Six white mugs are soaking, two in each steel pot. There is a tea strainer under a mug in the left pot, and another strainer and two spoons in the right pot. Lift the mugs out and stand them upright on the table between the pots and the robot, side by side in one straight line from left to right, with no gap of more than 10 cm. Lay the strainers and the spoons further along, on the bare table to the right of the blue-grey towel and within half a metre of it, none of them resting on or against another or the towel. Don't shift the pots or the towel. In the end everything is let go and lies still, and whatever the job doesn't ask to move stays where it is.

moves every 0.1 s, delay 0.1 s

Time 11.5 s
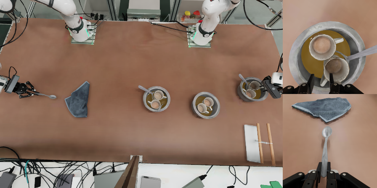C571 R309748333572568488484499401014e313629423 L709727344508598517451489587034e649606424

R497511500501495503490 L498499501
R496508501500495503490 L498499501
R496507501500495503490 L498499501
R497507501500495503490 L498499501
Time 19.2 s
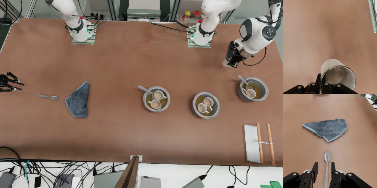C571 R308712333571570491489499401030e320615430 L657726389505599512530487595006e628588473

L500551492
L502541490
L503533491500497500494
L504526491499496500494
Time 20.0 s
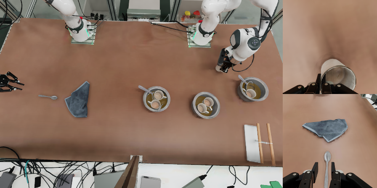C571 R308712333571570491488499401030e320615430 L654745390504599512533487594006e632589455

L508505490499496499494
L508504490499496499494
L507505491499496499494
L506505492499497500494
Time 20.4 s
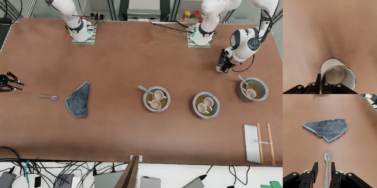C571 R308712333571570491489499401030e320615430 L655745389504599512532487594006e633590454

L503505494
L500504497
L498502498
L497500500
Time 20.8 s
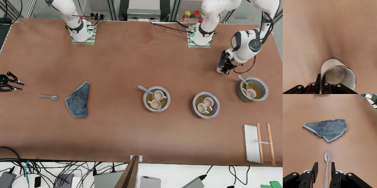C571 R308712333571569491489499401030e320615430 L657747388504599511529488595006e634590452

L497500501
L497500501
L497500502
L498500502
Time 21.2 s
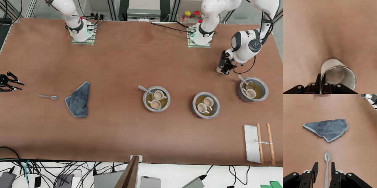C571 R308712333571569491489499401030e320615430 L657747387504599511530488595006e634590451

L498500502
L499500502
L499500502
L499500502
L499500502500499500524
L499500502500499500524
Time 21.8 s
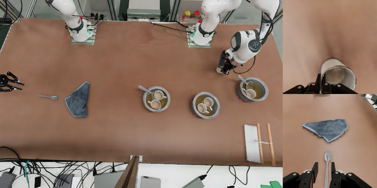C571 R308712333571569491489499401030e320615430 L656747387504599511530488595006e634590451

L499500502500500500524
L499500502500500500510
L500492500
L500484499
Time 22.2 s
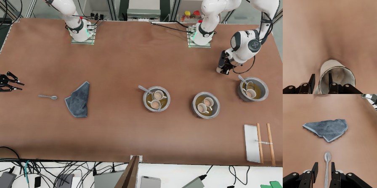C571 R308712333571569491489499401030e320615430 L656747388504599512529487595030e634590452

L500468499
L500452499
L503434495
L507423492
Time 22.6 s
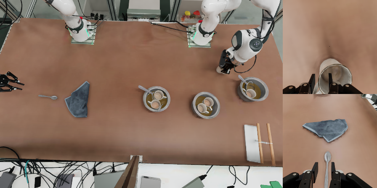C571 R308712333571569491489499401030e320615430 L656742388505599513528486595030e633590456

L511429489498500501500
L513440487
L514457487497491501500
L513470486497483501500
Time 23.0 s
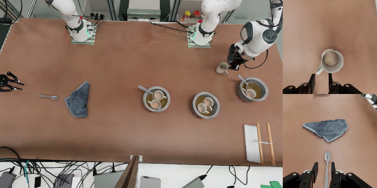C571 R308712333571569491489499401030e320615430 L660724385506599511526488596030e629588470

L518478482496471500500
L523479478496462500500
L532482471495455500500
L539486464495451500500
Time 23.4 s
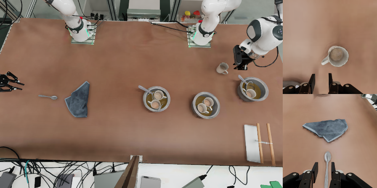C571 R308712333571569491489499401030e320615430 L664718380504600506497494600030e629588471

L545492459496449501500
L548498454496448502500
L549501451497447503500
L550503449497447503500
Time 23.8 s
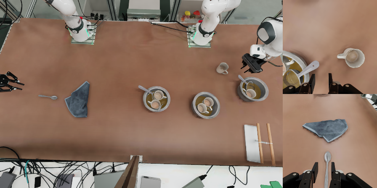C571 R308712333571569491489499401030e320614430 L675714370501600501446500584030e632588464

L550503448497447504500
L549503449496447504500
L546504452496448505500
L543506456496449505500
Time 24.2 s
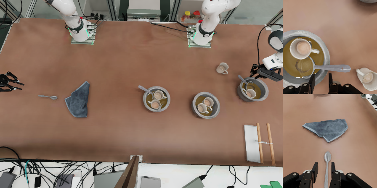C571 R308712333571569491489499401030e320614430 L689715358499600497410501543030e638591451

L536507463497455506500
L530508468497460506500
L525510473498470505500
L522511476498477504500
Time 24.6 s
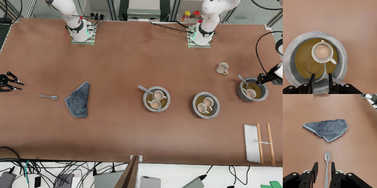C571 R308712333571569491489499401030e320614430 L698718349497600493400497498030e642595442

L522520476499487502500
L522529476499493502500
L518531480499497501500
L514531483
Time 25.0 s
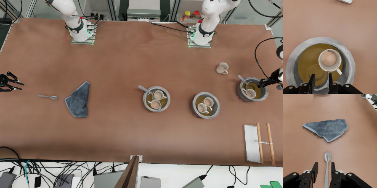C571 R308712333571569491489499401030e320614430 L702724345497600492401496483030e645598435

L510520487
L507509489
L505500490
L504496491
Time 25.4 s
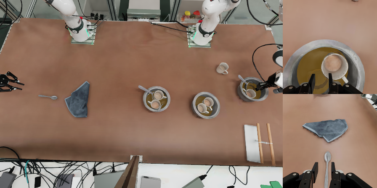C571 R308712333571569491489499401030e320614430 L705731343498600492402496482030e648602430

L503496493
L501499497
hold
L499503501
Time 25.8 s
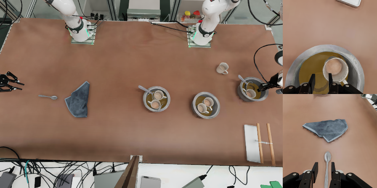C571 R308712333571569491489499401030e320614430 L706729341497599490402495482030e648602430

L498503501
hold
hold
hold
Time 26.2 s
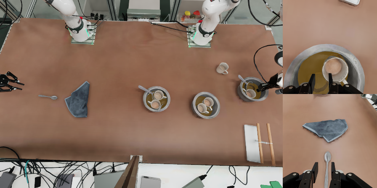C571 R308712333571569491489499401030e320614430 L705730341496599491402495483030e649602429

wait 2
L500506500
L500513499
L500522498
L500529497
L501532495
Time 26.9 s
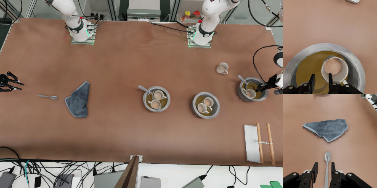C571 R308712333571569491489499401030e320614430 L705733341495600492402494483030e649603428

L501533494
L502529494
L502526494
L503516495499499499470
